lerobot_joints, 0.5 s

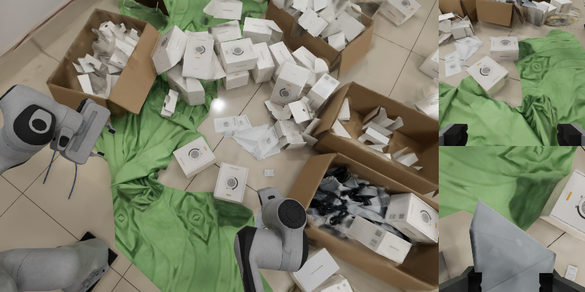R joints 23 13 5 -119 -2 133 -66, 516 -120 225, 0 0 -100, 65 76 0, 43. L joints 35 -20 -6 -141 -39 109 163, 403 484 340, 17 -55 -82, -95 -30 1, 78. Camera 386 12 1092, 28 18 -94, 56 -83 1
{"right_j1.pos": 22.7, "right_j2.pos": 13.0, "right_j3.pos": 4.7, "right_j4.pos": -119.4, "right_j5.pos": -1.6, "right_j6.pos": 132.6, "right_j7.pos": -65.8, "right_grip.pos": 55, "left_j1.pos": 34.8, "left_j2.pos": -19.8, "left_j3.pos": -6.5, "left_j4.pos": -141.4, "left_j5.pos": -38.9, "left_j6.pos": 109.0, "left_j7.pos": 163.2, "left_grip.pos": 99}

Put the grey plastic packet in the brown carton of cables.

{"right_j1.pos": 20.3, "right_j2.pos": 15.9, "right_j3.pos": 2.3, "right_j4.pos": -113.0, "right_j5.pos": -1.1, "right_j6.pos": 129.0, "right_j7.pos": -65.4, "right_grip.pos": 52, "left_j1.pos": 34.8, "left_j2.pos": -19.8, "left_j3.pos": -6.5, "left_j4.pos": -141.4, "left_j5.pos": -38.9, "left_j6.pos": 109.0, "left_j7.pos": 163.2, "left_grip.pos": 100}
